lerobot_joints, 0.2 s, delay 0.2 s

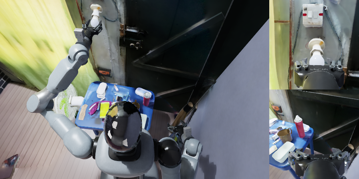R joints -107 82 74 135 11 -34 -47, 294 -332 208, 78 20 -60, 24 -97 -1, 101. L joints -35 -38 26 -99 -101 35 -46, 694 229 775, 99 -10 -2, -10 -99 2, 71. Camera -165 -44 1351, 54 2 -84, 4 -100 1
{"right_j1.pos": -107.4, "right_j2.pos": 81.7, "right_j3.pos": 73.7, "right_j4.pos": 135.1, "right_j5.pos": 11.5, "right_j6.pos": -34.4, "right_j7.pos": -46.6, "right_grip.pos": 100, "left_j1.pos": -35.0, "left_j2.pos": -38.3, "left_j3.pos": 26.0, "left_j4.pos": -98.7, "left_j5.pos": -101.0, "left_j6.pos": 34.5, "left_j7.pos": -45.9, "left_grip.pos": 70}

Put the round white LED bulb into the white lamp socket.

{"right_j1.pos": -107.4, "right_j2.pos": 81.7, "right_j3.pos": 73.7, "right_j4.pos": 135.1, "right_j5.pos": 11.5, "right_j6.pos": -34.4, "right_j7.pos": -46.6, "right_grip.pos": 100, "left_j1.pos": -34.2, "left_j2.pos": -34.8, "left_j3.pos": 24.5, "left_j4.pos": -104.3, "left_j5.pos": -104.4, "left_j6.pos": 34.5, "left_j7.pos": -48.9, "left_grip.pos": 71}
